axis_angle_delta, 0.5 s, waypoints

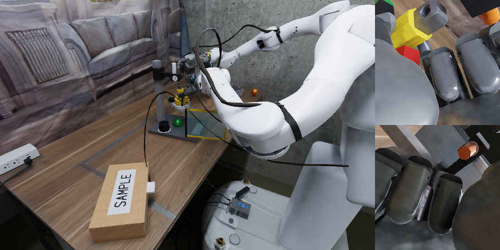R 591 -49 283, -45 82 -35, -88 -46 5, 92, tips -57 -109 234, -57 -221 234, -13 -141 136, 7 -140 130, 21 -146 122. L 576 68 205, 95 16 -26, 19 -98 8, 28, tips -60 151 219, -60 189 219, -25 149 130, -6 151 126, 10 156 118. Camera 98 807 546, 44 -74 -51, -86 -51 0

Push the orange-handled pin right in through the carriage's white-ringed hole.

right position: -0.1 -0.1 -0.2; rotation: -0.57 0.82 0.02 0.3; gripper: 9.4; thumb: 0.0 -0.1 0.0; index: 0.0 0.0 0.0
left position: 1.6 0.2 0.7; rotation: 0.96 -0.28 0.08 5.4; gripper: 0.0
